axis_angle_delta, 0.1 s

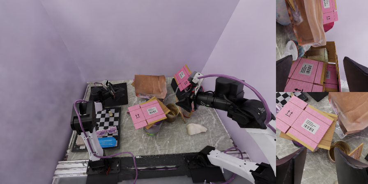R 220 -135 373, 60 68 -42, 76 -65 5, 48. L 459 186 164, 53 -85 -2, -19 -14 97, 88. Camera -82 72 826, 63 -1 -78, -5 -100 -3

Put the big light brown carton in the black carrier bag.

right position: 0.2 -4.3 -1.7; rotation: 0.13 0.34 -0.93 8.6
left position: 1.3 -2.6 -1.6; rotation: -0.34 0.47 -0.81 9.9
